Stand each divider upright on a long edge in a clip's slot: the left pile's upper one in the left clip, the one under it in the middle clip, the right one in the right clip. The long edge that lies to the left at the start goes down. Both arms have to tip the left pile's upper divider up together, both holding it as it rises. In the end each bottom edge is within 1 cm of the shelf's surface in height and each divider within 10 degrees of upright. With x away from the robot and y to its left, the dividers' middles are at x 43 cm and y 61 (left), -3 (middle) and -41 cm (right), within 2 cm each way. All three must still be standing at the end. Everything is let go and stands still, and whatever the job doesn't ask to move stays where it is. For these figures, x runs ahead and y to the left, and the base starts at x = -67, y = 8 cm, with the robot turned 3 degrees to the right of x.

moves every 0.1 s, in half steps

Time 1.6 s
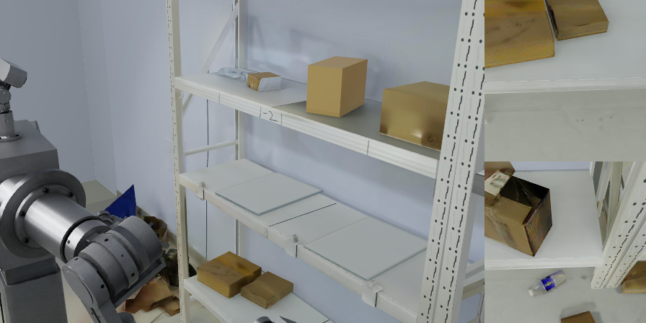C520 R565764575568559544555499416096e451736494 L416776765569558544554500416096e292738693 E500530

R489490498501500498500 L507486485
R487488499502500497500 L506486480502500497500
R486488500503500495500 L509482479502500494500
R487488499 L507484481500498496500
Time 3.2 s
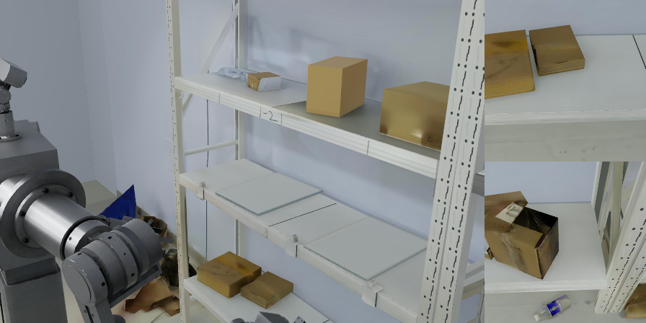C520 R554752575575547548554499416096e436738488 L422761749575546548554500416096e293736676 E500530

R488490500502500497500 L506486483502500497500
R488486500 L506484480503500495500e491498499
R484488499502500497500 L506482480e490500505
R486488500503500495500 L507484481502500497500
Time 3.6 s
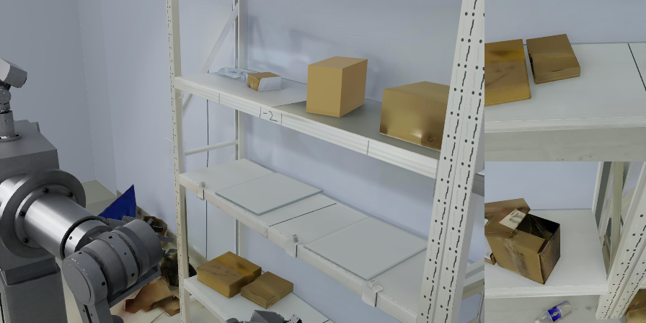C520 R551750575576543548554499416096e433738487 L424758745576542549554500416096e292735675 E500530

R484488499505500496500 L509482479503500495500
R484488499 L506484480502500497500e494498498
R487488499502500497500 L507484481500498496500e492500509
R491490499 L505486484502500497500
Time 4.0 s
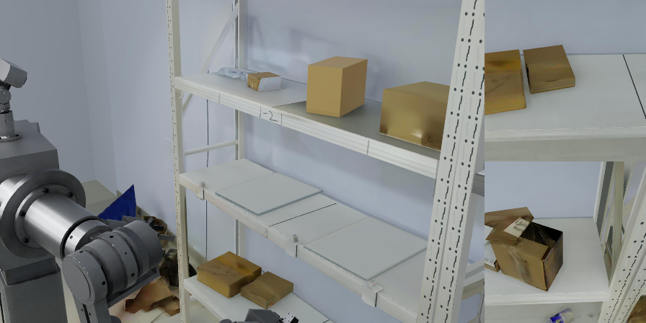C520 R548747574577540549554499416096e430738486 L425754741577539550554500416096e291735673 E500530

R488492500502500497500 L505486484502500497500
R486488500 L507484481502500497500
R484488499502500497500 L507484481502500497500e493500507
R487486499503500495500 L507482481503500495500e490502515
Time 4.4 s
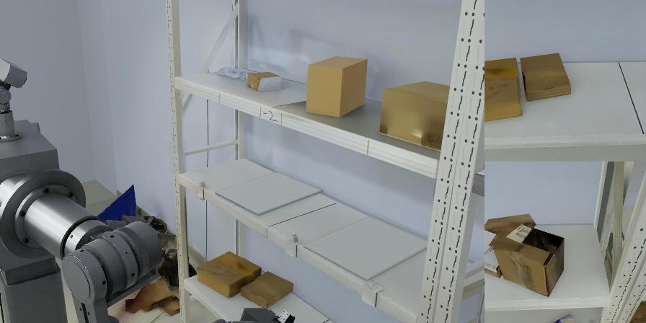C520 R545744574578537550554499416096e426737485 L427750737578536551554500416096e291734672 E500530

R486488500503500495500 L507482481
R486488500 L506484480502500497500
R484488499504500498500 L509482479503500495500
R488490500 L505488484e493504522
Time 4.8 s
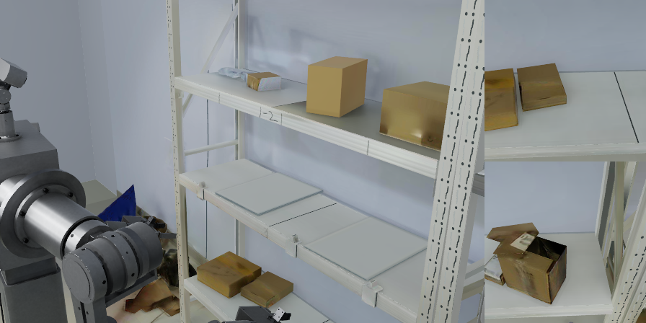C520 R542741574579533551554500416096e423737483 L428747733579532551554500416096e291733670 E500530

R488492500502500497500 L505486484502500497500e491508532
R487488499503500495500 L507482481503500495500
R484488499502500497500 L507484481502500497500
R486488500502500497500 L509482479503500495500e499502513
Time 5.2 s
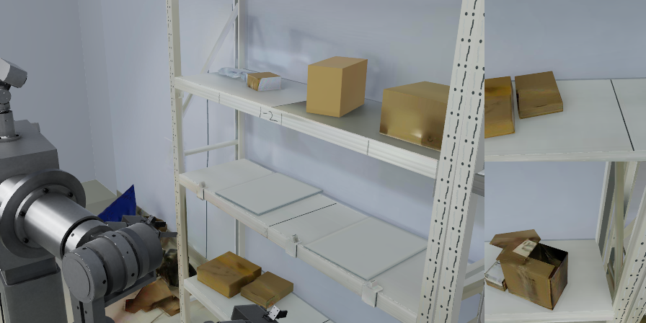C520 R540739574580530552554499416096e419736482 L430743729580529552554500416096e290734673 E500530

R486488500503500495500 L509482479e498504522
R486488500 L507482481502502497500
R486488500502500497500 L507480481503502495500
R489488498 L505488484
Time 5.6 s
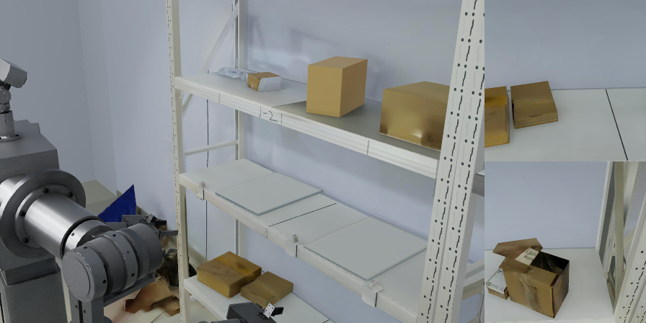C520 R537736574581526552554499416096e416736482 L431739725581525552554500416096e290734675 E500530

R487492499504500498500e478496505 L506488483502500497500e502504518
R486488500505500496500e473494504 L507482481503500495500e503506525
R487488499502500497500 L507482481503500495500
R487488499502500497500 L507482481
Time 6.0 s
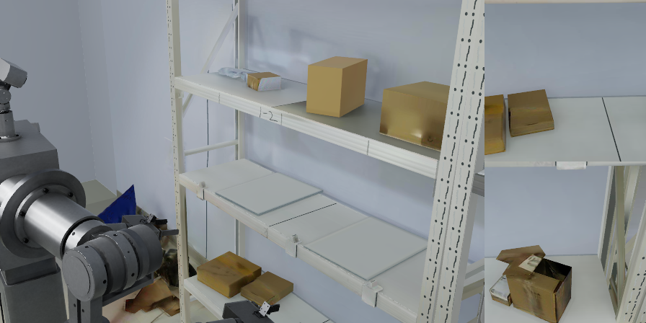C520 R534733574582522553554500416096e412735482 L433736721582522553554500416096e291735677 E500530

R486488500503500495500 L509482479502500497500
R486488500 L509480479503500495500e507504519
R487488499502500497500 L507482481503500495500e506504523
R488490500 L507486485
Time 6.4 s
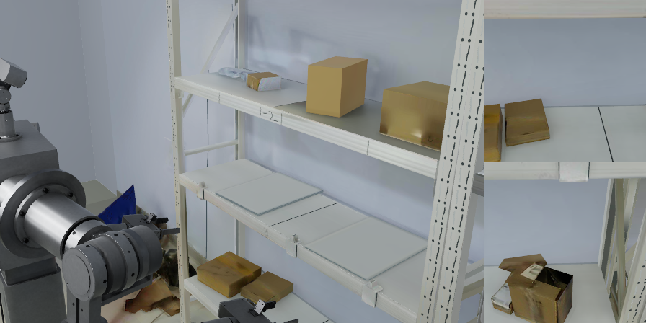C520 R531730574583518553554500416096e408734481 L434732717583518553554500416096e292735678 E500530

R488492500502500497500 L506488487502500497500
R488490500 L507486485
R490494501501500498500 L506488487499500497500
R493494500 L505488489502500497500e506504520
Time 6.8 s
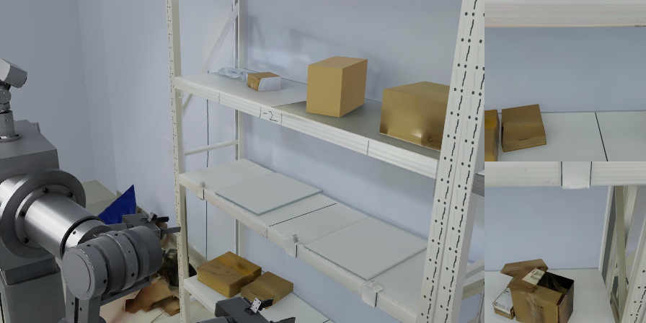C520 R529728574583516553554500416096e406733480 L435730714583516554554500416096e293735678 E500530

R491494499501500498500 L505490489e507504526
R493494500502500497500e482494505 L504490491
R493494500e484496506 L503492492501500498500
R494496498 L503492492
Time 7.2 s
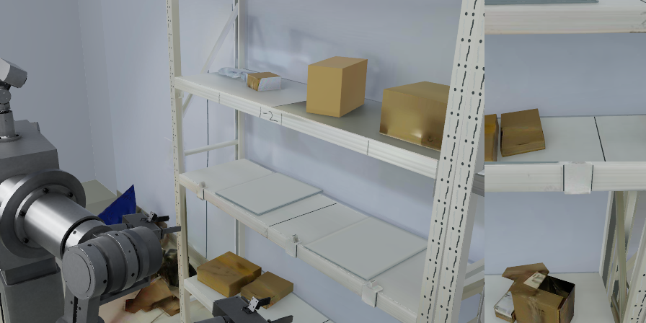C520 R527727574583514554554500416096e403732481 L436728712583514554554501416096e294736680 E500530

R496496500503500499500 L503494492501500498500
R496496500 L504494493e505502515
R496498500 L503494495e506502516
R497496501501500498500 L503494495499500497500
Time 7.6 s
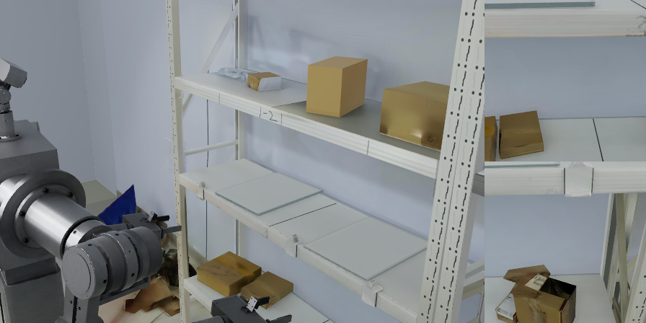C520 R527726574583513554554500416096e402732480 L436727711583513554554500416096e296736682 E500530

R497496501 L503494495
R496498500 L502496497
R496498500 L500496496501500498500
L500496496
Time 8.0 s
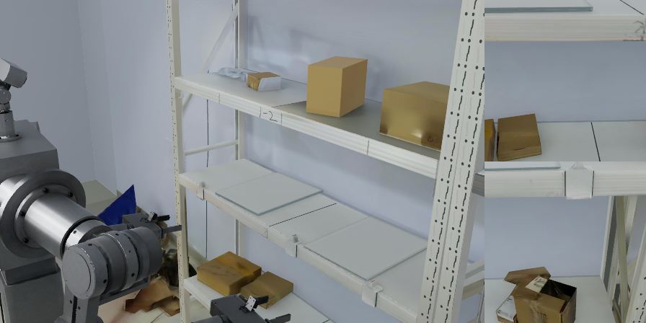C520 R526725574583512554554500416096e401732480 L437726710583512554554500416096e296736682 E500530

R497498501 L502496497
R497496501501500498500e487496509 L502496497e505502515
Re487496509 L502496497e505502518
R498500499 L502494497501500498500
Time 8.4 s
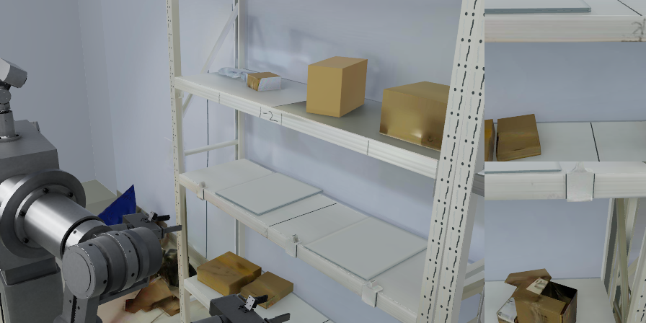C520 R525725574583511554554500416096e400731482 L437725709583512554554500416096e297736683 E500530

R498498499 L502496497
R498498499 L502498497
R497498501501500498500 L502496497501500498500
R497498501 L502496497
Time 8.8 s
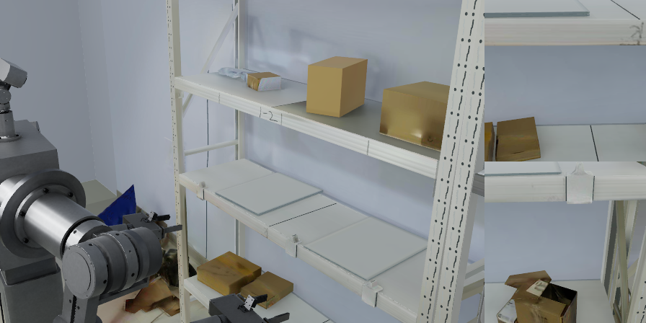C520 R525724574584510554554500416096e400731482 L437725708583511554555500416096e297736684 E500530

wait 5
B503504501
B506508501
B509512501
B511516501
B513517501
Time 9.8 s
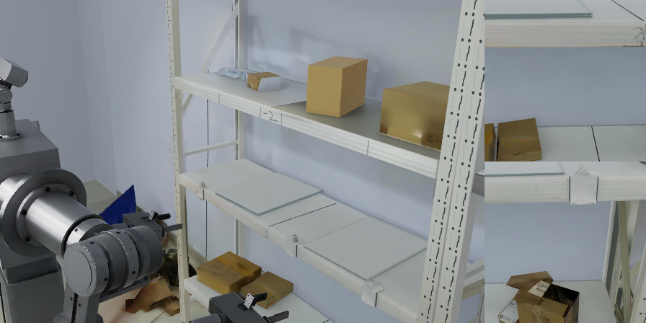C520 R525724576584510554554500416096e399731484 L438724711583511554555500416096e298736686 E500530

B513518501
B513518501
B513518502
B513518502
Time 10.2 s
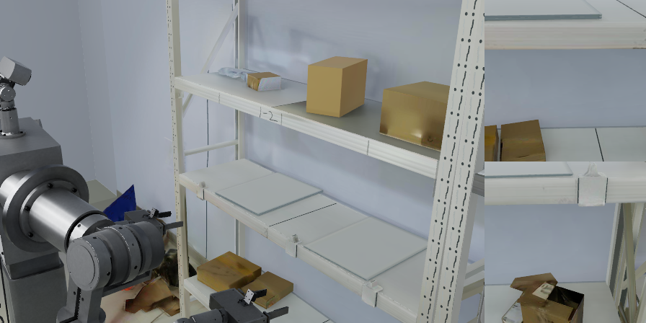C520 R525724581584510554554500416096e400731489 L438724716583511554555500416096e298736691 E500530

B513518502
B513518502
B513518501
B513518501
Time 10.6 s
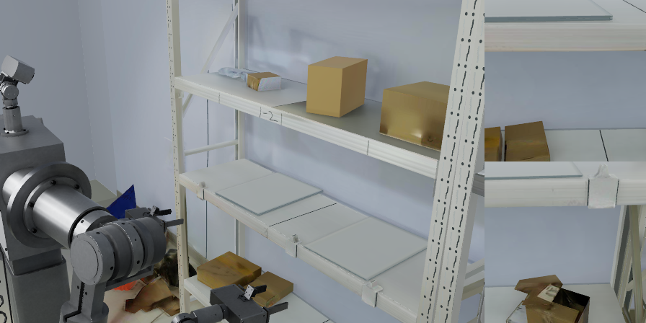C520 R525724587583510554554500416096e400731494 L437724721583511555555500416096e298736696 E500530

B513518502
B514518502
B514518502
B514518502
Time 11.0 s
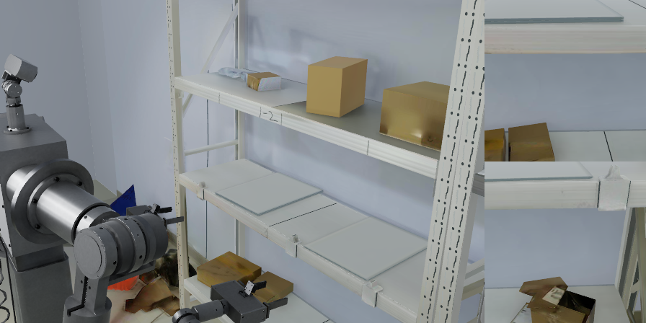C520 R525724592583510554555500416096e400731499 L437724726583511555555500417096e297736701 E500530

B513518502
B513518502
B513518502
B513518502
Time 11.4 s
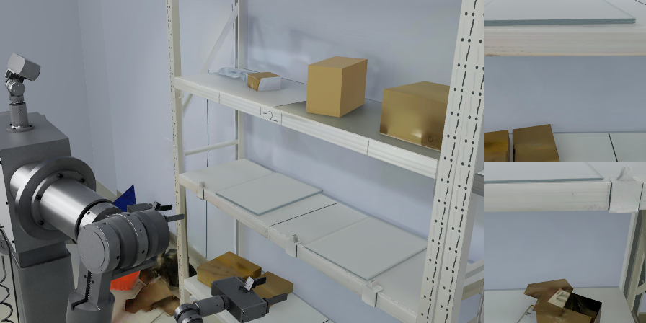C520 R525724598583510555555500416096e401731504 L437724731583511555555500417096e297736705 E500530

B513518502
B513518501
B513518501
B513518502
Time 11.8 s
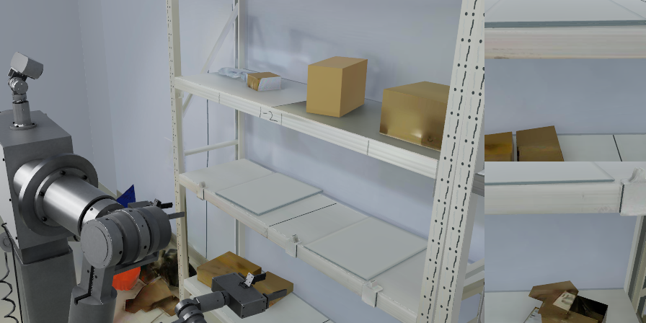C520 R526724603583510555555500416096e401731509 L437724737583511555555500417096e297736710 E500530

B513518502
B514519502
B514519502
B514519502
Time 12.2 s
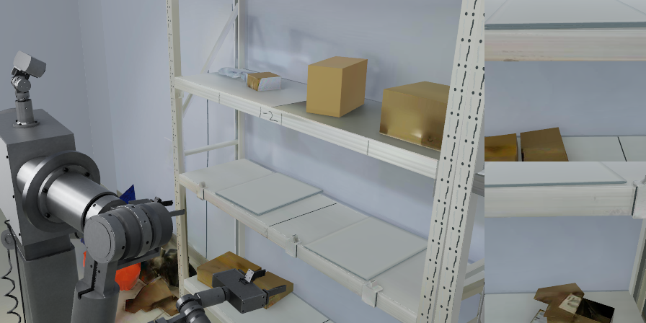C520 R526724609583510555555500417096e401731514 L436724742583511555556500417096e297736715 E500530

B513518502
B513518502
B513518502
B513518501
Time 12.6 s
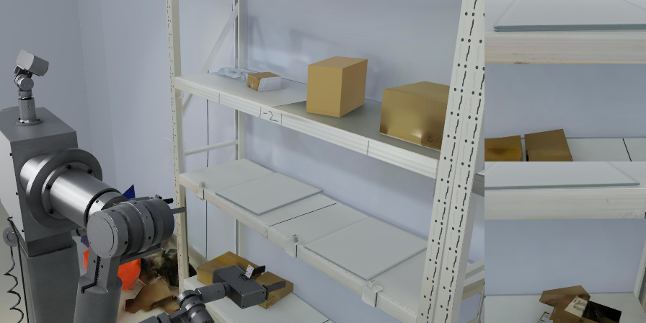C520 R526724614583510555555500417096e402731520 L436724747582511556556500417096e297736720 E500530

B513518502
B513518502
B513518502
B513518502
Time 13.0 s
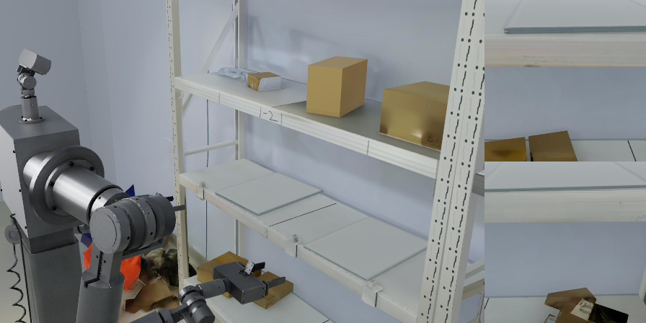C520 R526724619583510555556500417096e402731525 L436724752582511556556500417096e296736725 E500530

B514518502
B514518502
B514518502
B513518501
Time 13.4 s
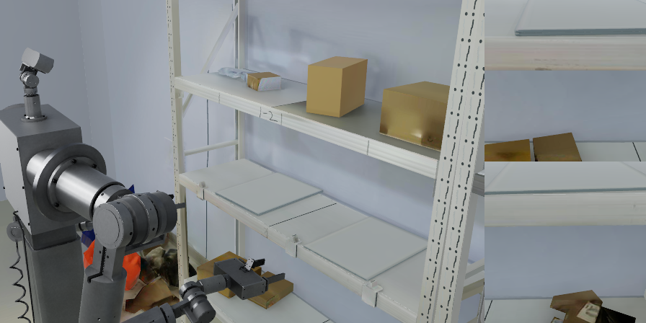C520 R526724624582510556556500417096e402731529 L436724757582511556556500417096e296736729 E500530

B513518501
B513518501
B513518502
B513518502
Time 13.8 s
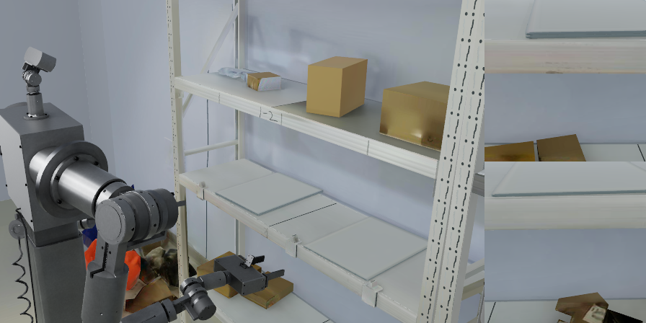C520 R526724630582510556556500417096e403731535 L435724763582511556557500418096e296736735 E500530

B513518502
B513518502
B513518502
B513518502
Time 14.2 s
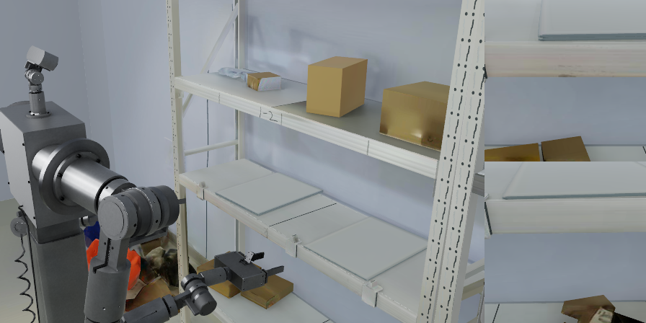C520 R526724636582510556556500417096e403731540 L435724768582511556557500418096e296736740 E500530

B514518502
B514518502
B514518502
B513518502
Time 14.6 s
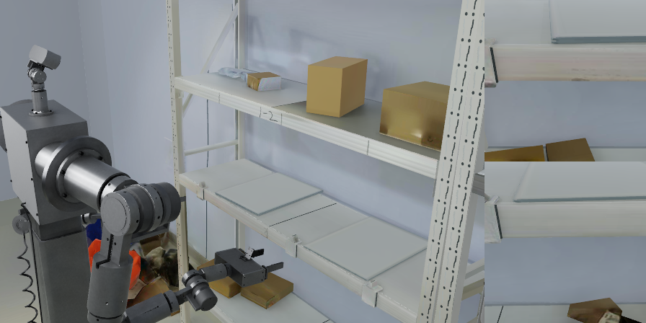C520 R526724641582510556557500418096e403731545 L435724773582511557557500418096e296736744 E500530

B513518501
B513518501
B513518502
B513518502
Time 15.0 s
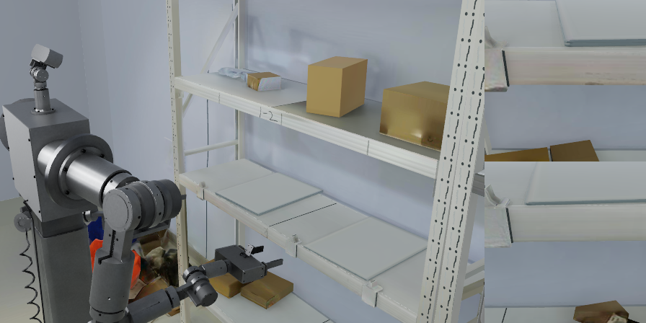C520 R526724647582510556557500418096e403731550 L434724778582511557557500418096e295736749 E500530

B513518502
B513518502
B513518502
B514518502
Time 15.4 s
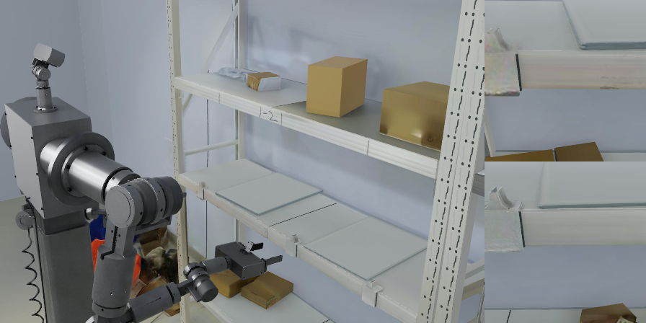C520 R526724652582510557557500418096e404731556 L434724784581511557557500418096e295736754 E500530

B514518502
B514518502
B513518502
B513519502
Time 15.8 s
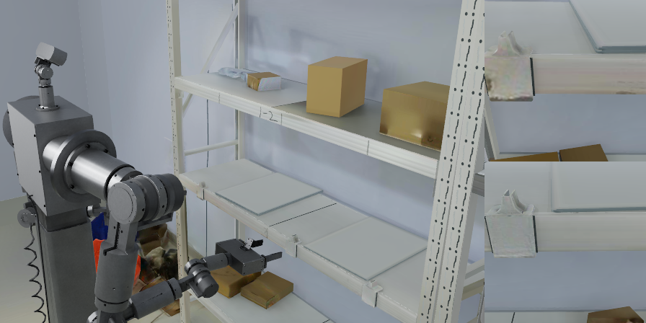C520 R526724657582510557557500418096e404731560 L434724788581511557558500418096e295736758 E500530

B513518502
B513518501
B513518502
B513518502
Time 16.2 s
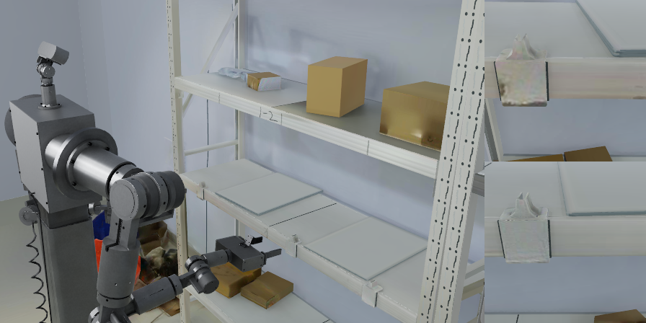C520 R526724663581510557557500418096e404731566 L433724794581511558558500418096e294736764 E500530

B513518502
B513518502
B514518502
B514518502
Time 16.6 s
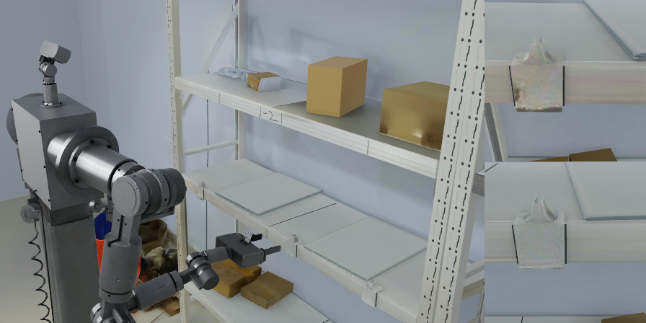C520 R526724669581510557558500418096e404731571 L433724799581511558558500419096e294736769 E500530

B514518502
B514518502
B513518502
B510514501
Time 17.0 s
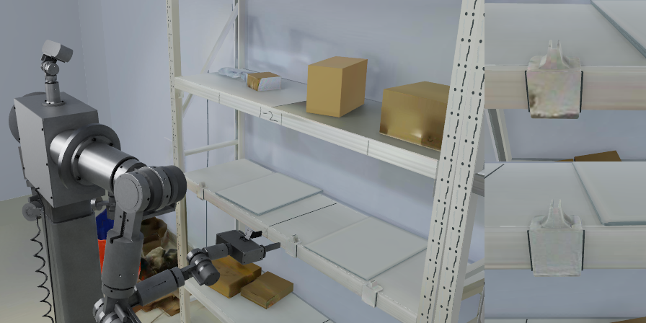C520 R526724674581510558558500418096e404731576 L432724805581511558558500419096e294736773 E500530

B507510501
B505506501
hold
hold
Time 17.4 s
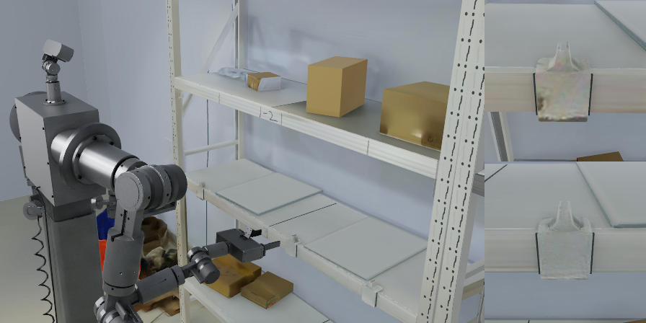C520 R526724676581510558558500418096e404731578 L432724807581511558558500419096e294736775 E500530

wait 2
R495502511503498502500 L504500498503502502500
R490504520507498507500 L508500496509502504500
R490504525509498509500 L508502496509500504500
R489504526509498509500 L510502497509502504500
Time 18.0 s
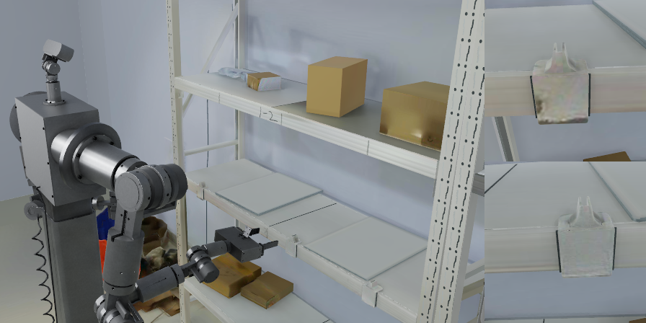C520 R524725681580512559559507420096e404731581 L434725806581510558557506418096e295736776 E500530

R490504525509498509500 L510502497509502504500
R490504525509496509500 L510502497508500506500
R490504525509496509500 L511502495508502506500
R493504517507498507500e492498519 L508500496508502503500
